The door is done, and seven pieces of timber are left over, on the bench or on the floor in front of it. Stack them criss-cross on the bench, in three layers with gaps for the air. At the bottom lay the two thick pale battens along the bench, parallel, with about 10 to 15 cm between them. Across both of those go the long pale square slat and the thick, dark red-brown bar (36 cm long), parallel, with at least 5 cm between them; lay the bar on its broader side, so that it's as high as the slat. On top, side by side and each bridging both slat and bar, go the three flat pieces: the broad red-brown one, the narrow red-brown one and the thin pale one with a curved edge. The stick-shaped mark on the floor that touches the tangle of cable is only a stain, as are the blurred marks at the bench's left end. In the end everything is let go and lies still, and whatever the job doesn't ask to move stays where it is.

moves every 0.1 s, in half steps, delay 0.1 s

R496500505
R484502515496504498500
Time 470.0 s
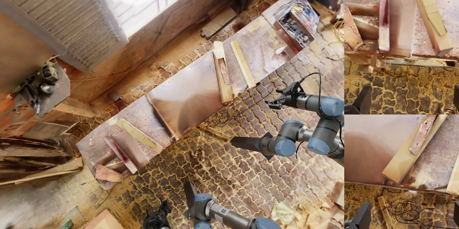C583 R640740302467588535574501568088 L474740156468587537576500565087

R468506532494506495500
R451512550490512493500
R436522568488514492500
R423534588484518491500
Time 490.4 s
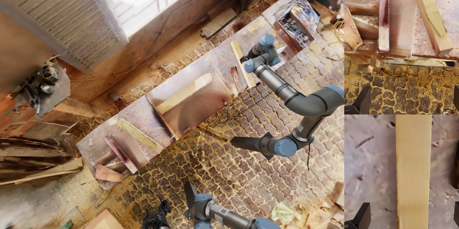C583 R650827392500600500406500467088 L473740157469588537576499565087

L434508543496496485500
L421516558494494480500
L409528575492492479500
L400544593490492478500
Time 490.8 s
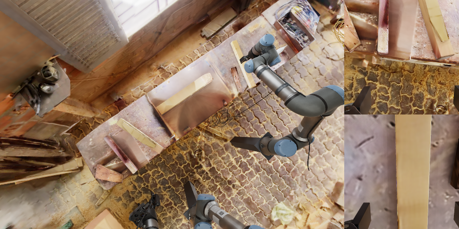C583 R650827392500600500406500467088 L459742166479592533573492568087

L399564610488492479500
L402584629486492478500
L411606646485490480500
L422626658484490482500
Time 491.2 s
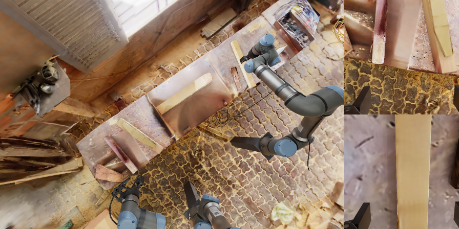C583 R650827392500600500406500467088 L441756188490596524568489573087

L438642665481490485500
L455654666480492486500
L476660663480492491500
L492664652482494492500
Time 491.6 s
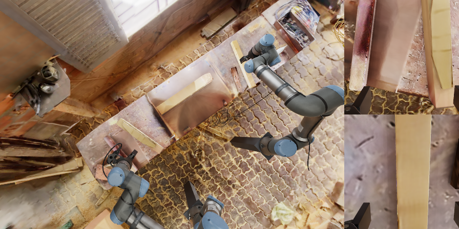C583 R650827392500600500406500467088 L432779214497599514563491577087

L506658637483494494500
L515644617485494495500
L520624595487496499500
L519594570491496500500
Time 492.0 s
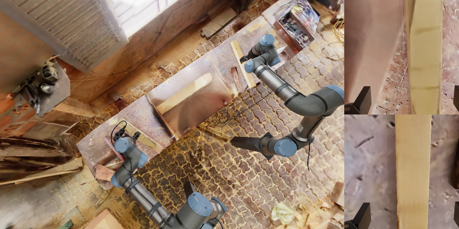C583 R650827392500600500406500467088 L433806238500600503560497580087

L513560543
L507526519
L500506504
L499502502
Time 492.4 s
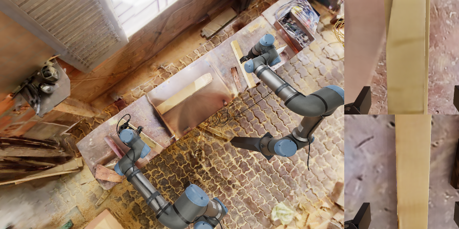C583 R650827392500600500406500467088 L436816245500600500559500581087

hold
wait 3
L497512497498500499485
L495522491498500499485
L495526491500500500485
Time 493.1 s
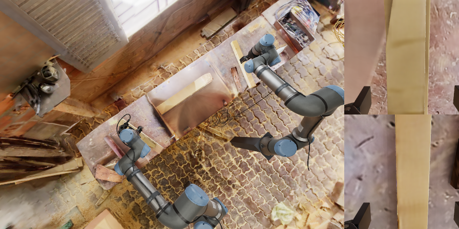C583 R650827392500600500406500467088 L435817245500600500559500581080

L497528492
L499532497
L499528497
L501524498
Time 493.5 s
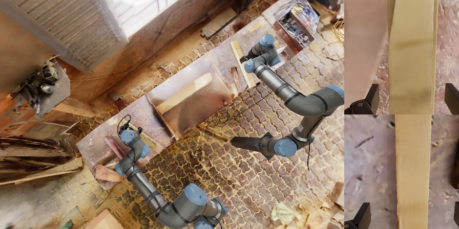C583 R650827392500600500406500467088 L435822244500600500559500581072

L501520498
L500516500
L500512500
L501504498498500499460
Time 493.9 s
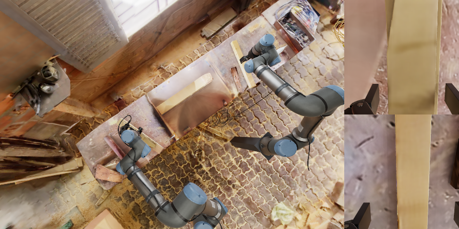C583 R650827392500600500406500467088 L435825244500600500559500581072

L501500498500500500460
L501498498498500499460
L500498500500500500460
L500494500501500498460
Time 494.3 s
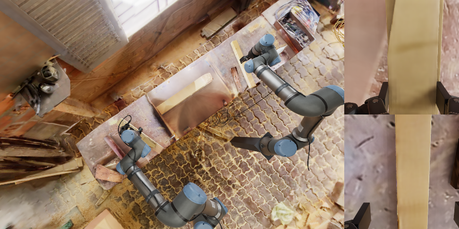C583 R650827392500600500406500467088 L435826244500600500559500581051

L500494500500500500460
L500480500500500500460
L500466500
L509440509
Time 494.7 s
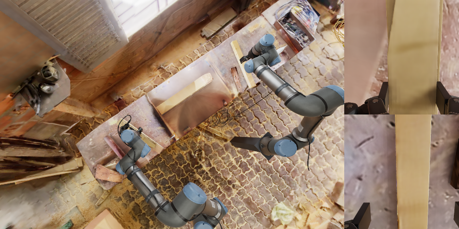C583 R650827392500600500406500467088 L435824244500600499559500581051

L516420514
L528408526502510501490
L532410530502522501490
L524442524502520501490
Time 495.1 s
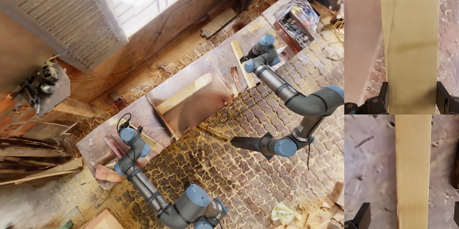C583 R650827392500600500406500467088 L438812247500600499561500579051

L511472509500508500490
L503494499
L501496498
hold
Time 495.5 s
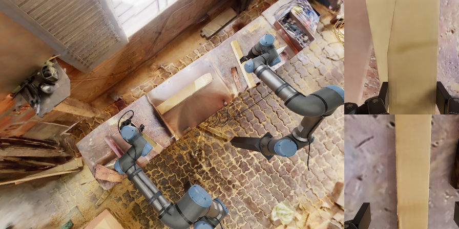C583 R650827392500600500406500467088 L440807249500600500566500575051

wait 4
L521536527
L575624582
L632706626500502500490
L606662590
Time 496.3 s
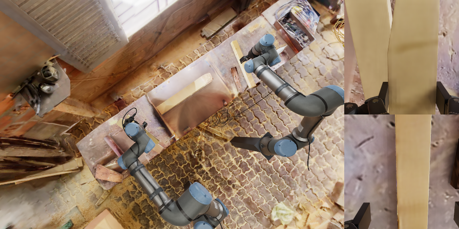C583 R650827392500600500406500467088 L447818258500600500566500575051

L578612555
L529546518
L525538513
L503508499
